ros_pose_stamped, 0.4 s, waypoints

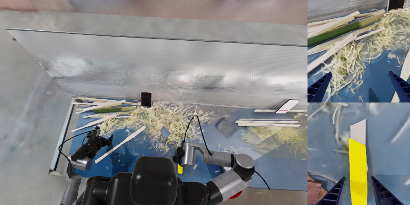R 189 -214 20, 1 0 -100, -6 -100 0, 48. L 342 315 114, 77 -22 -59, -28 -96 -1, 103. Camera 75 -14 1197, 43 1 -90, 6 -100 2
right_pose: {position: {x: 0.1890, y: -0.2143, z: 0.0197}, orientation: {x: 1.000, y: -0.030, z: 0.003, w: 0.001}}
right_gripper: {position: 0.0476}
left_pose: {position: {x: 0.3421, y: 0.3152, z: 0.1141}, orientation: {x: 0.883, y: -0.130, z: 0.448, w: 0.060}}
left_gripper: {position: 0.1034}

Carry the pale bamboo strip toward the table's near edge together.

right_pose: {position: {x: 0.1990, y: -0.1988, z: 0.0520}, orientation: {x: 0.999, y: -0.033, z: 0.001, w: -0.002}}
right_gripper: {position: 0.0483}
left_pose: {position: {x: 0.3341, y: 0.3097, z: 0.1078}, orientation: {x: 0.942, y: -0.060, z: 0.331, w: 0.019}}
left_gripper: {position: 0.0957}
